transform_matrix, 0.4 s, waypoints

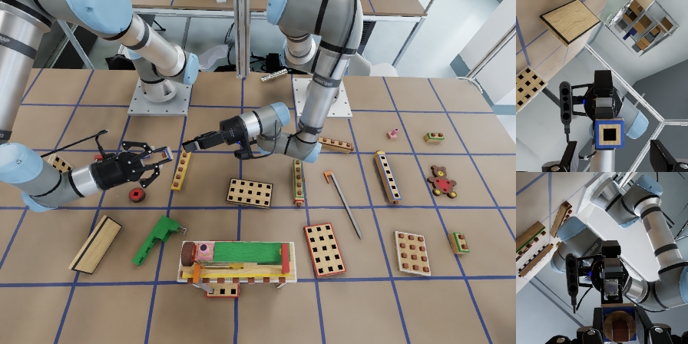R 488 -203 241, -43 90 -1, -64 -30 70, 31. L 467 -148 246, 44 -90 0, 63 31 71, 66. Camera 869 24 809, -50 5 -87, 2 100 4
right matrix: -0.633 -0.644 -0.431 0.488 -0.309 -0.300 0.902 -0.203 -0.710 0.704 -0.009 0.241; gripper: 0.031
left matrix: 0.638 0.634 0.437 0.467 0.308 0.311 -0.899 -0.148 -0.706 0.708 0.003 0.246; gripper: 0.066

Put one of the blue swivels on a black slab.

right matrix: -0.633 -0.643 -0.431 0.489 -0.309 -0.300 0.902 -0.204 -0.709 0.705 -0.009 0.240; gripper: 0.000
left matrix: 0.636 0.637 0.437 0.483 0.308 0.309 -0.900 -0.183 -0.708 0.706 0.001 0.244; gripper: 0.065
